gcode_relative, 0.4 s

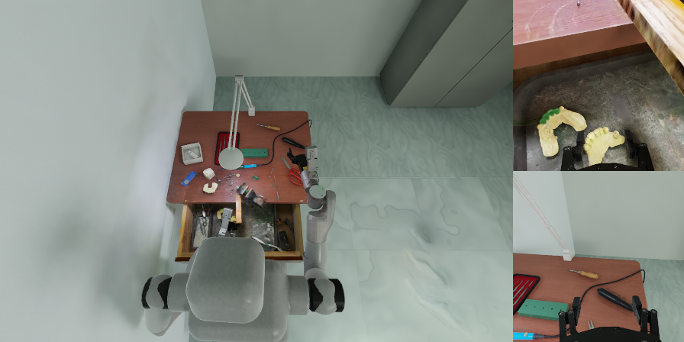R 563 -226 218, 96 15 -25, 16 -99 0, 70. L 336 92 -130, 72 -17 -67, -22 -98 1, 55. Camera 25 -49 1140, 43 1 -90, 1 -100 -1

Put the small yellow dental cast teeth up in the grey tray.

T2 G91 G1 X0.4 Y-0.4 Z-0.7 A0.1 B0.1 C0.1 S70.0
